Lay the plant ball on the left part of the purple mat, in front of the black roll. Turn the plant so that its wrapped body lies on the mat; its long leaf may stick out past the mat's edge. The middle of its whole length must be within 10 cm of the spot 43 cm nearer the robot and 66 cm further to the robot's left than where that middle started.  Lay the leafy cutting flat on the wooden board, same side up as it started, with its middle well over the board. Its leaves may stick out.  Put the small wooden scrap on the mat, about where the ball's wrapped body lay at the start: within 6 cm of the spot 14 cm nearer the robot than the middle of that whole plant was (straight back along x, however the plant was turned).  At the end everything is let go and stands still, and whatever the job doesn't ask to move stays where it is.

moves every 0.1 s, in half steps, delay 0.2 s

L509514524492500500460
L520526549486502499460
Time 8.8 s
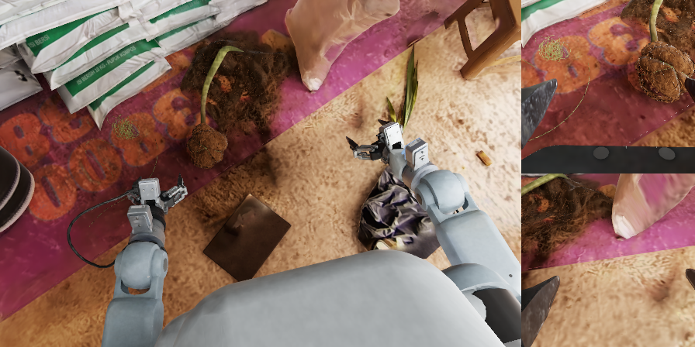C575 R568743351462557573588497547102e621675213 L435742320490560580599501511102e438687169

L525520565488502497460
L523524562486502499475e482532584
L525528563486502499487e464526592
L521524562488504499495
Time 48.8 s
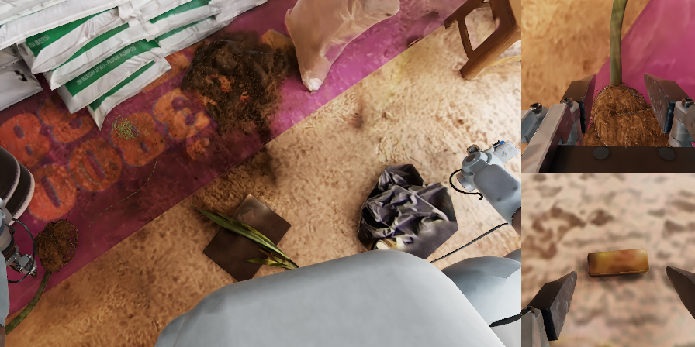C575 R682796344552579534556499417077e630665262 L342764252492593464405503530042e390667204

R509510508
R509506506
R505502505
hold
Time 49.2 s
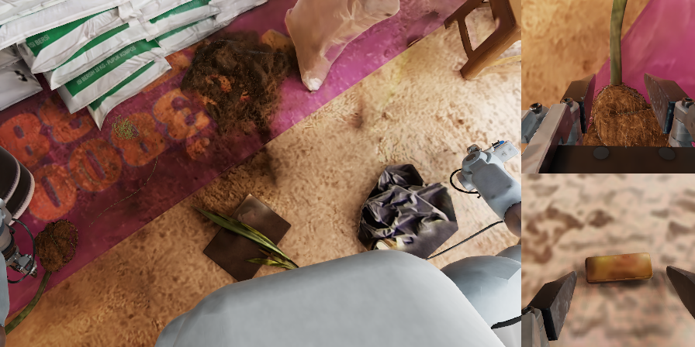C575 R683798345552579534556499417077e627668264 L342764252492593464405503530042e390667204

hold
hold
R500500502502500500460
R500500502502500500460
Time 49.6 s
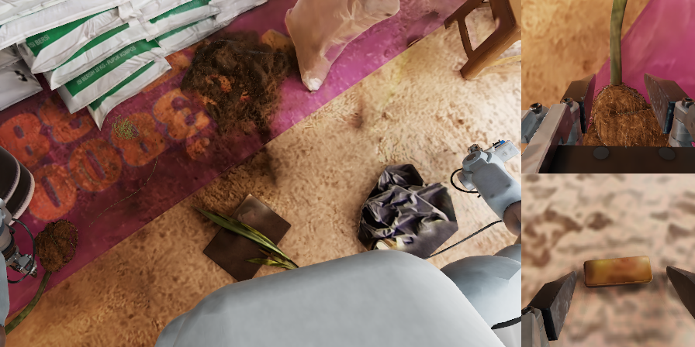C575 R684798345552579534556499417077e627668265 L342764252492593464405503530042e390667204

R500500500500502500460
R500500498500502500460
R500500500500500500460
R500500500500500500460
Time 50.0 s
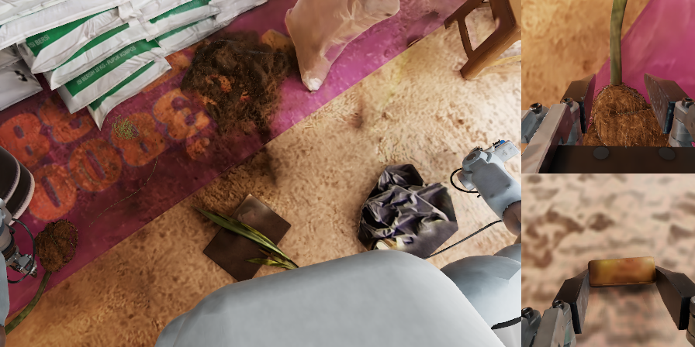C575 R684798346552578534556499417053e627668265 L342764252492593464405503530042e390667204

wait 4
R496476499
R492454500
R468426507
R437414507
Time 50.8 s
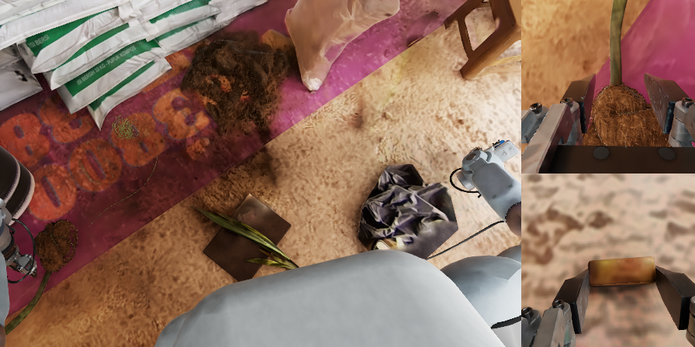C575 R683796345552579533555499416053e629666263 L342764252492593464405503530042e390667204

R414444510502490502490
R412478510502486502490
R418494503500486502490
R451494500498490500490
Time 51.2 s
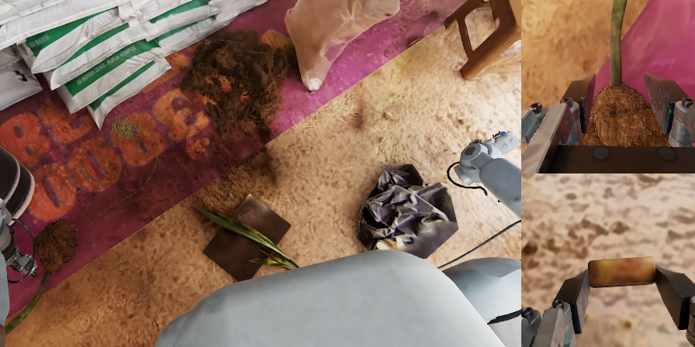C575 R672782346552578535557500418053e637655260 L342764252492593464405503530042e390667204

R453496500500490500490
R442498502500486500490e501504488
R426502502500484500490e499508487
R447502501500490502490
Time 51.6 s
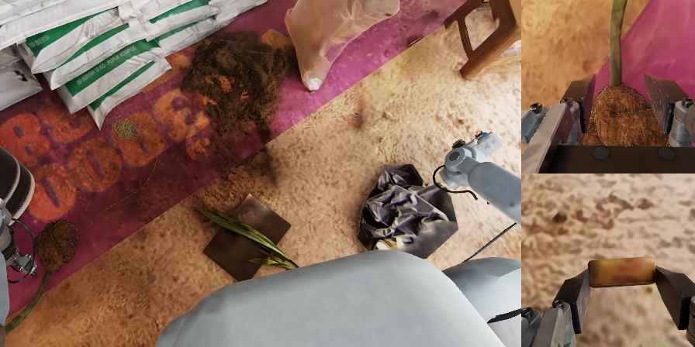C575 R660781347548578539564499423053e638654259 L342764252492593464405503530042e390667204

R444502502500488502490
R438500501500482500490
R426502500500480500490
R449502499498486500490
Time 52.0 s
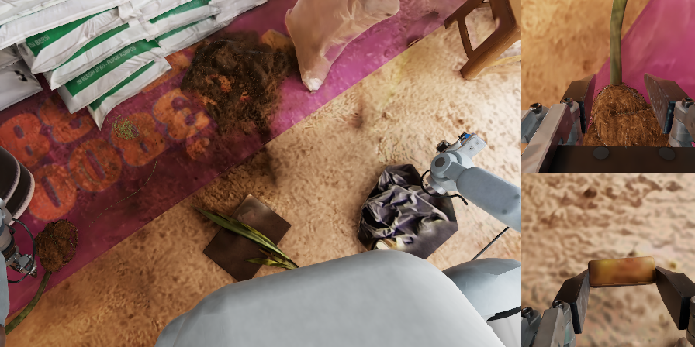C575 R648782348544578544571500430053e638655258 L342764252492593464405503530042e390667204

R447502499500486500490
R436500505500480500490
R422504502500478502490
R447502501500486502490
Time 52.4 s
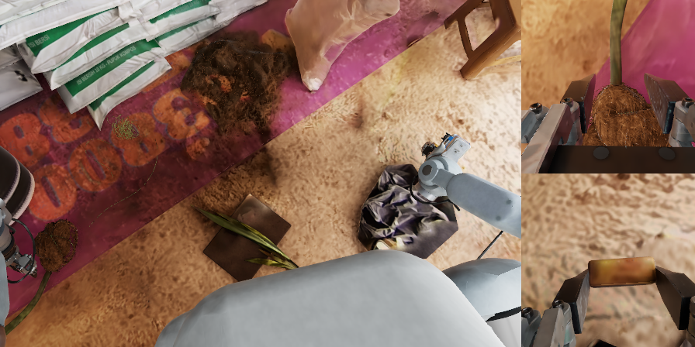C575 R636782348539578549579499439053e638655258 L342764252492593464405503530042e390667204

R447502501500484500490
R436500505500478500490e495512493
R420504501500476502490e493516492
R449502499500486502490
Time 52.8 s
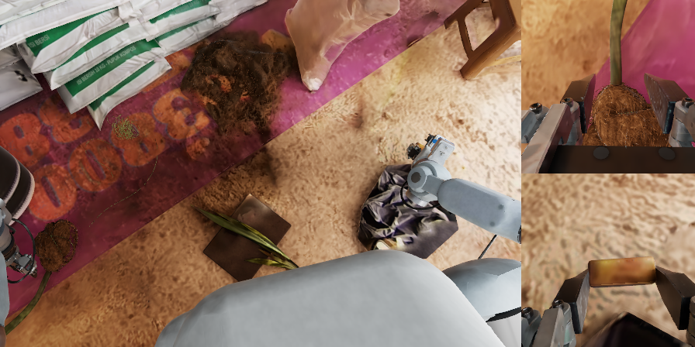C575 R624782348532578554587499450053e637656258 L342764252492593464405503530042e390667204

R451502502500484500490
R436502503500478500490
R420502501500474502490
R451500502500484500490
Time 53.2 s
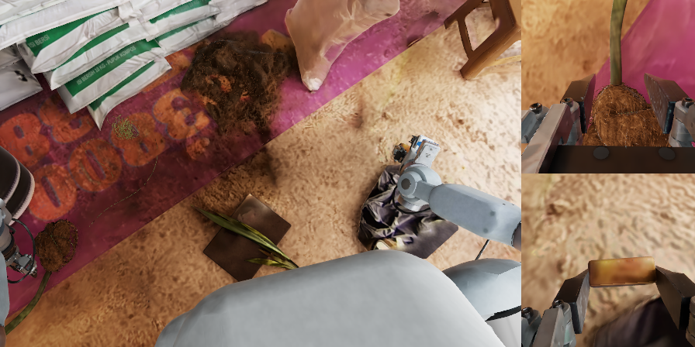C575 R612783349524578558593499462053e636658257 L342764252492593464405503530042e390667204

R453502502500484500490
R436502503500476500490
R422502502500474502490
R424502502500474502490
